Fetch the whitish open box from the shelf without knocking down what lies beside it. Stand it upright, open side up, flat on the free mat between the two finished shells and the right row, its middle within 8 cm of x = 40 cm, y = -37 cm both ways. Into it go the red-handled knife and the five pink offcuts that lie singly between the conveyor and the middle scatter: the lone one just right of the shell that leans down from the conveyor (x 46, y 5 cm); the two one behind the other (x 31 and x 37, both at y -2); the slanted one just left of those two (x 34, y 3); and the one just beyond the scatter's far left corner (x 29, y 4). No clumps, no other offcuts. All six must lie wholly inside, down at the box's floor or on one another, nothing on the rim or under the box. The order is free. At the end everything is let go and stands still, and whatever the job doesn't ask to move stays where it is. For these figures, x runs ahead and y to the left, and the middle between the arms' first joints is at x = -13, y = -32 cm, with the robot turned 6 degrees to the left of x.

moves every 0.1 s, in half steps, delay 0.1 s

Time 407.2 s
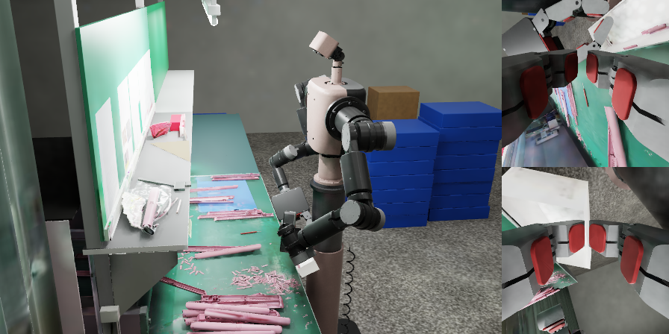C520 R557759694530569434593464505009e570684805 L538734682512549586484587453022e574657568

hold
hold
hold
hold
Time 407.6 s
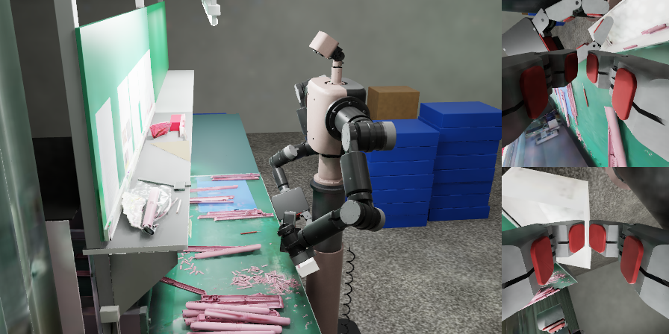C520 R557759694530569434593464505009e570684805 L538734682512549586484587453021e574657568

hold
hold
hold
hold
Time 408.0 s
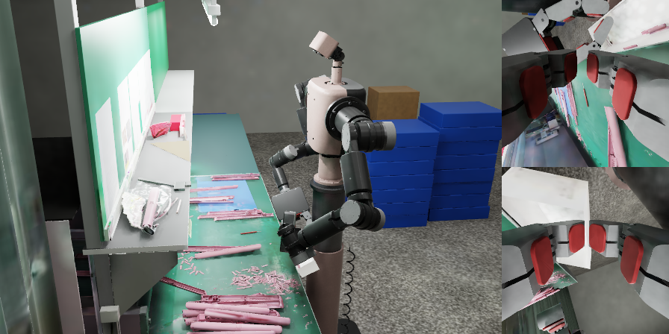C520 R557759694530569434593464505009e570684805 L538734682512549586484587453021e574657568

hold
hold
hold
hold
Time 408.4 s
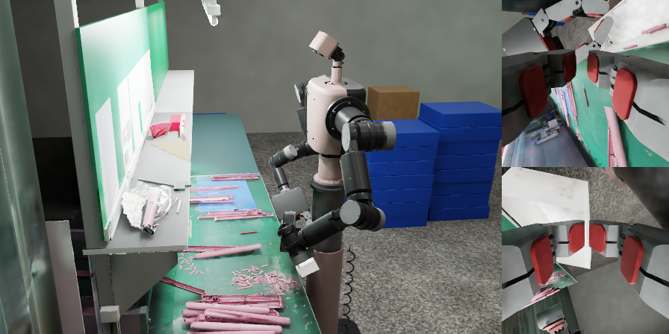C520 R557759694530569434593464505009e570684805 L538734682512549586484587453023e574657568

hold
hold
hold
hold
